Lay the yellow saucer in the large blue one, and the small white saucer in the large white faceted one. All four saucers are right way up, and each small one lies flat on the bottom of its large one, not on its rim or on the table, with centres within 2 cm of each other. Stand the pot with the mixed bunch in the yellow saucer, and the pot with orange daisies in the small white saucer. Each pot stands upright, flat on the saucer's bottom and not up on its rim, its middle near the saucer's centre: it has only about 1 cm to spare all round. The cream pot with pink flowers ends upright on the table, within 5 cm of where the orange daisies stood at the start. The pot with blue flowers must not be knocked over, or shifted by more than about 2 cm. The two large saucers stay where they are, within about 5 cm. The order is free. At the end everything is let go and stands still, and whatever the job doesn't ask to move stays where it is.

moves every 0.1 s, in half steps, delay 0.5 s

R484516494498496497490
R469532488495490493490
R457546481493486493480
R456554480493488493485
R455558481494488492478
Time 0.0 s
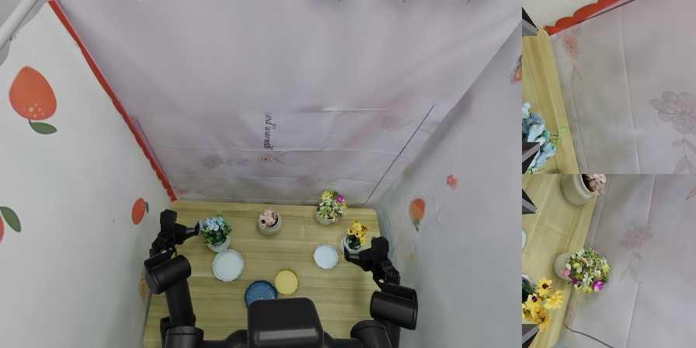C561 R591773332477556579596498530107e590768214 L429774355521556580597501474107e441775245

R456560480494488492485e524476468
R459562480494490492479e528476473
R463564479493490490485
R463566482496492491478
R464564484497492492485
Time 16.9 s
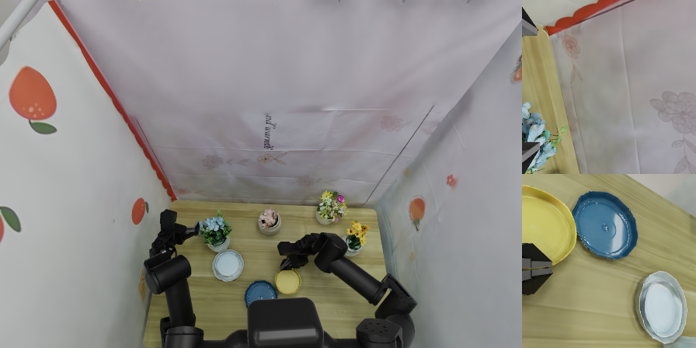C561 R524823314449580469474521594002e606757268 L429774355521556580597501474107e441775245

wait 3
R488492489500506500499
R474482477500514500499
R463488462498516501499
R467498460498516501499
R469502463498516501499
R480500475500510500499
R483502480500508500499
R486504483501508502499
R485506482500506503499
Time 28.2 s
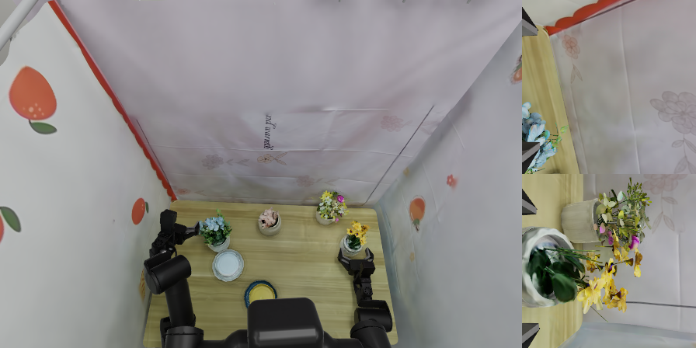C561 R603821342499523597600500501105e595766214 L429774355521556580597501474107e441775245

R497500502500500500460e510498503
R498500501499498498460
R498500501500500500460
R498500501500500500460
R499488498
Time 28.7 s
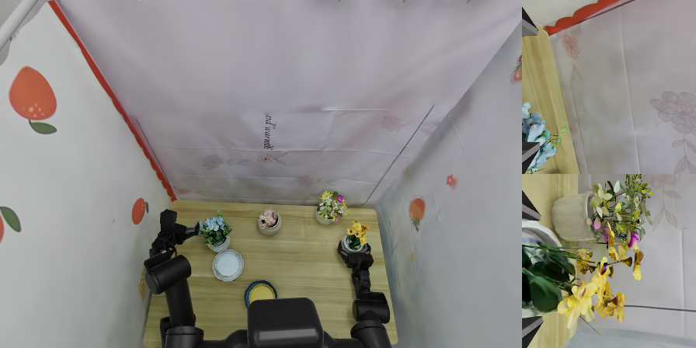C561 R603821348500522597600500500093e595768220 L429774355521556580597501474107e441775245

R501476494
R503460490
R503452490
R503468493
R502486499
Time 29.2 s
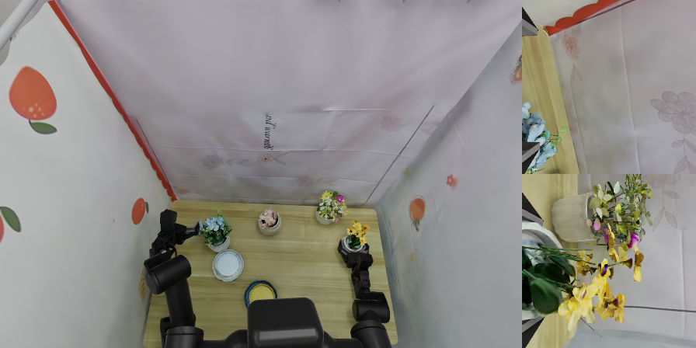C561 R602821348499523597600500501089e596768220 L429774355521556580597501474107e441775245

R502496499
R501494502
R501494502
R501494502
R503496500
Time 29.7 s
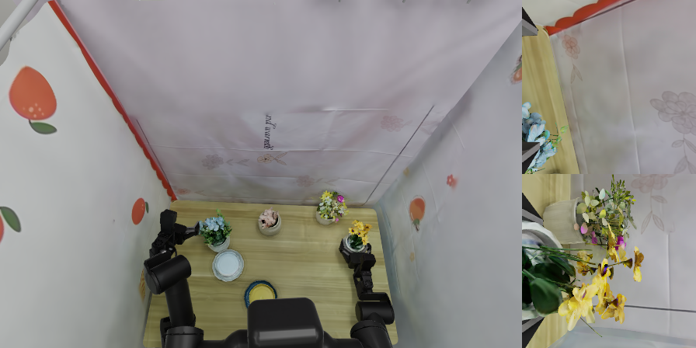C561 R602815346499523597600500501089e598765215 L429774355521556580597501474107e441775245

R503496500
hold
hold
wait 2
R482494498500498500490
R465488495500494500490
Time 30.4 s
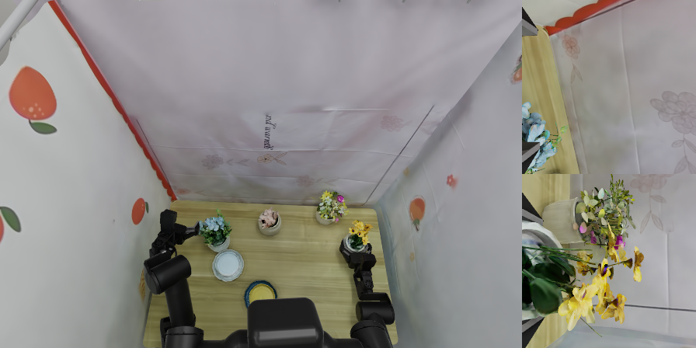C561 R602814346499523597600500501089e598765215 L429774355521556580597501474107e441775245

R443492492500490500490
R433498491500490500490
R425502491498490501490
R424504490498488501490
R424504490500488500490
R424504490500490500490
R424502493500488503490
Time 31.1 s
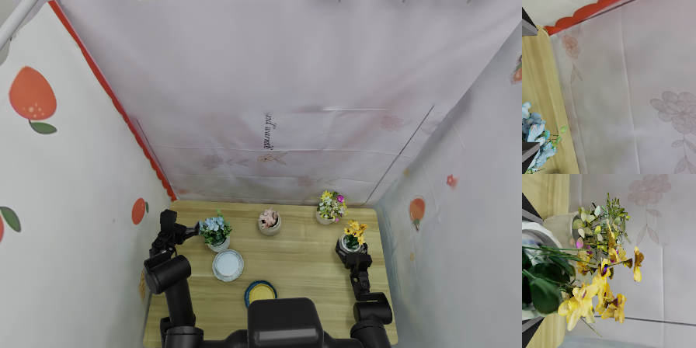C561 R595812345496522597600500505089e598765213 L429774355521556580597501474107e441775245

R424504493500488503490
R425502494500486500490
R425500494500486500490
R426498496500486500490
R423500495501484502490
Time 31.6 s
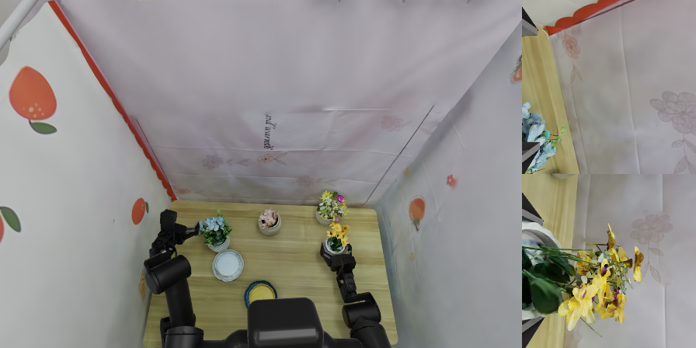C561 R577812343486523596599500514089e595765212 L429774355521556580597501474107e441775245

R422498497501482502490
R424498497500482500490
R424498497500482500490
R424494500501482502490
R424496500500480500490
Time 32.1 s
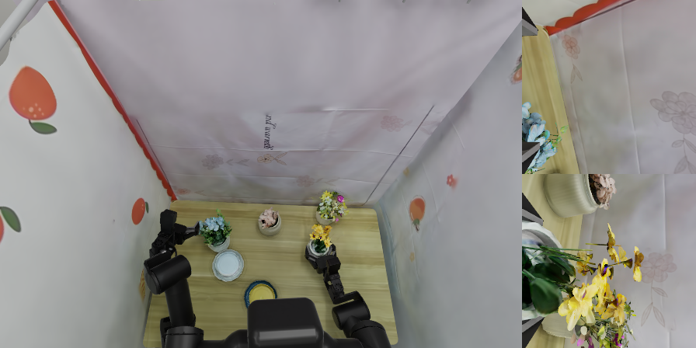C561 R559813341475523594597500526089e593767213 L429774355521556580597501474107e441775245

R424496500500478500490
R426496499500478500490
R427496500500480500490
R427496498500480500490
R426496496500482500490e496508532
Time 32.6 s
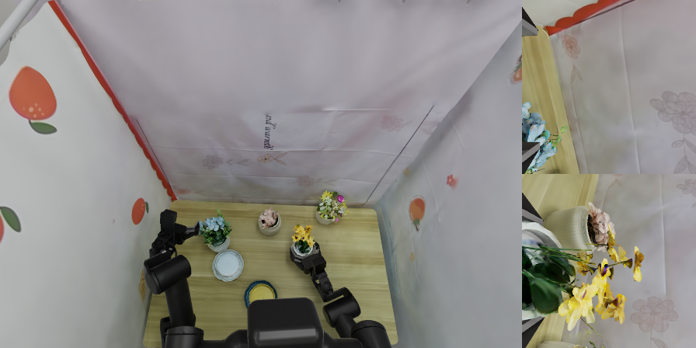C561 R541812340460523589591500541089e592768217 L429774355521556580597501474107e441775245

R425498494500484500490
R425498491500484500490
R425500491500486500490
R425498491500488500490
R425498487498488501490
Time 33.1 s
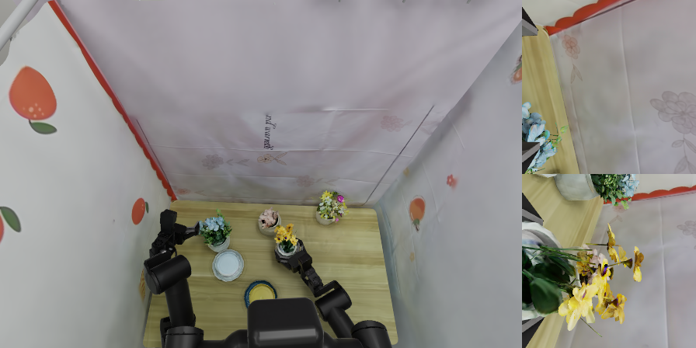C561 R522811340445523580582500557089e590770223 L429774355521556580597501474107e441775245

R426498486498490501490
R427500483500492500490e483506524
R427500483500494500490e485506528
R426502481500494500490
R427502480
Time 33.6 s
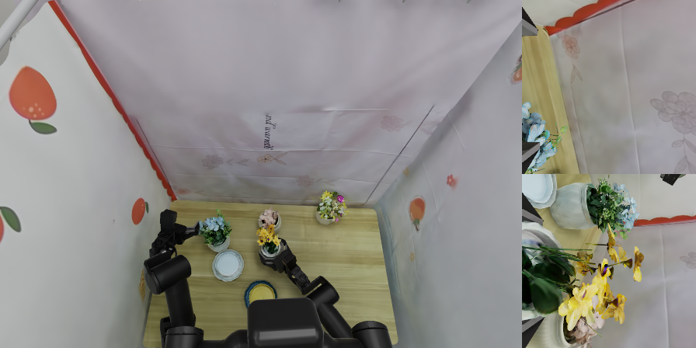C561 R505811337436523573575500566089e586773228 L429774355521556580597501474107e441775245

R426502479
R428502478e475504523
R428502478e478504531
R425504477502494499490
R429506479
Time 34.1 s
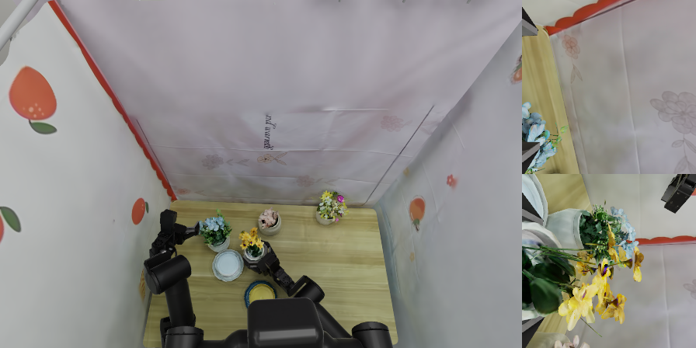C561 R487811334432523570572500570089e580774233 L429774355521556580597501474107e441775245

R440506481
R455508485e484500529
R468514489e494500536
R477520495
R482522495
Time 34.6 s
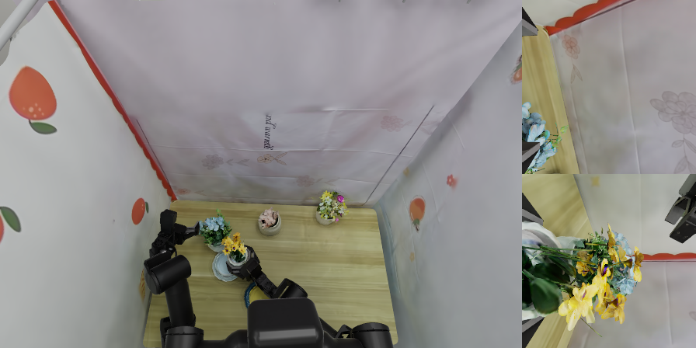C561 R470812328432523569571500570089e572775237 L429774355521556580597501474107e441775245

R484516494
R485510496e500498527
R490510497e506498533
R494510499
R496514498
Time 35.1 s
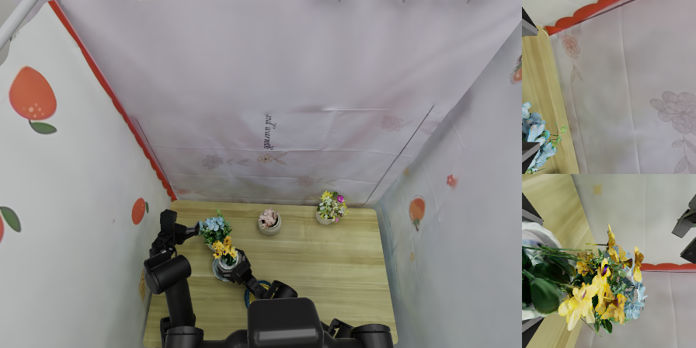C561 R462816326431523569571500571089e568775242 L429774355521556580597501474107e441775245

R496512498
R494508499e501498522
R494506499e505498521
R496504498
R498504497
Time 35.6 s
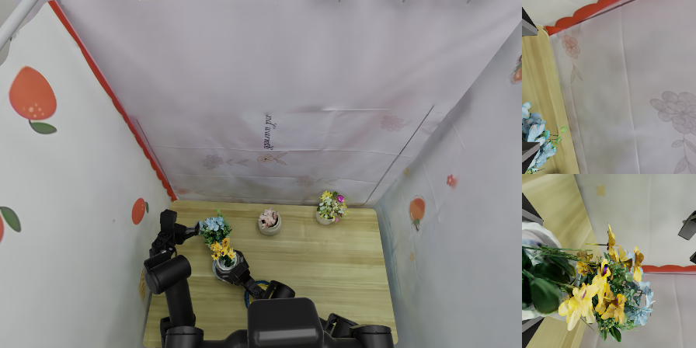C561 R460819325431523569571500571089e567775246 L429774355521556580597501474107e441775245

R500504497
R500504497
R499504498
R499504498
R499504498
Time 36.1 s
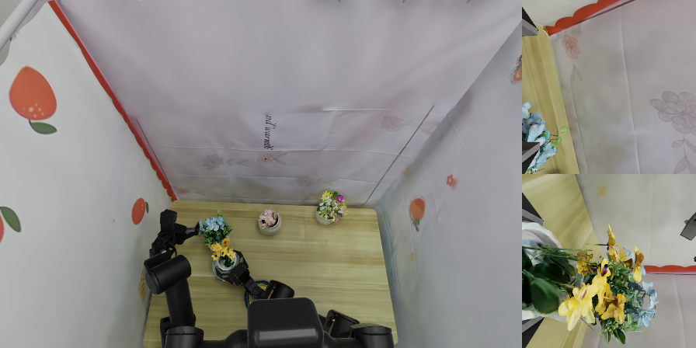C561 R460820326431522569571500571089e567775249 L429774355521556580597501474107e441775245

R499504498
R500504497
R500504497500500500518
R499502498500500500518
R500502500500500500516
R498496501500500500505
R498496501
R498494501
hold
R517494486
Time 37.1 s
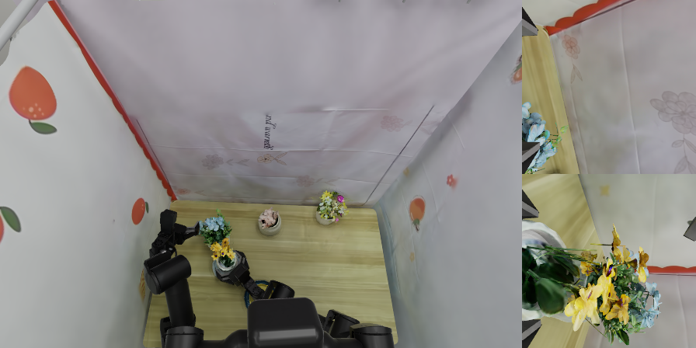C561 R460821325431523569571500571104e567775249 L429774355521556580597501474107e441775245

R531492471
R543496457
R546492451
R551496454500502500500
R556498461498504501500e557492477
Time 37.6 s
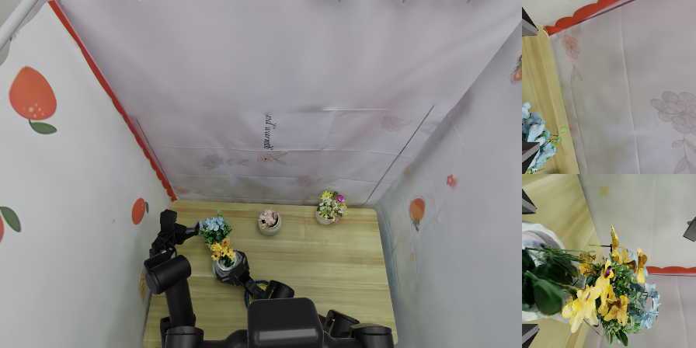C561 R460820325431523569571500571106e568775248 L429774355521556580597501474107e441775245

R560506485497510500500e545492480
R562512505498516497500
R559516525498520497500
R554520535499522498500
R551520545496524498500
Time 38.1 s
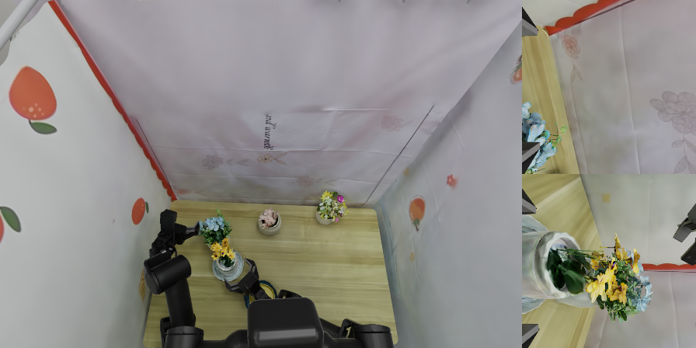C561 R472818315432522570572500570106e580774242 L429774355521556580597501474107e441775245

R548520547495526496500
R546510551496526498500
R543508550495526496500
R541500554493528497500
R536492555493528497500
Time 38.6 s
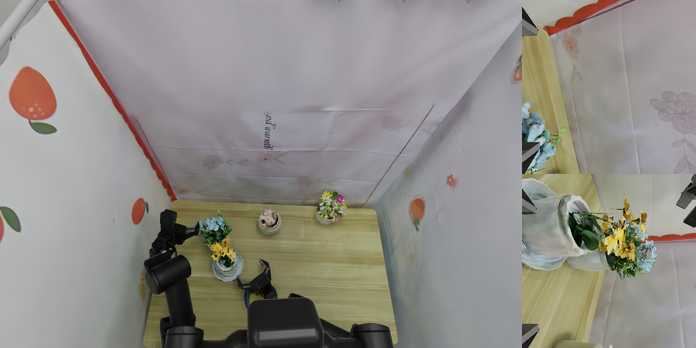C561 R486821320444524580582500557106e586773238 L429774355521556580597501474107e441775245

R535480556493528497500
R533474557492528499500
R531460551493530500500
R531452544492532499500
R526442526490532500500e485502518
